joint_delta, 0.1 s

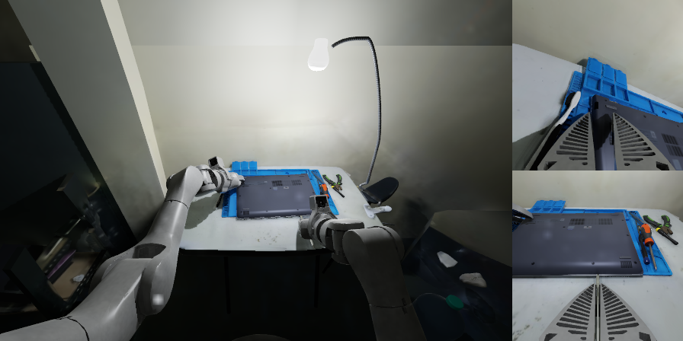R joints -58 0 -8 -128 7 -74 -11, 562 -155 23, 72 4 -69, 6 -100 0, 4. L joints 20 -1 0 -67 -34 48 11, 787 102 28, 74 -26 -62, 6 -89 45, 34. Base. Camera 50 25 624, 81 0 -58, 0 -100 0

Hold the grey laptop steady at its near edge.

R492489499501521522485496 L500500500500500500500499
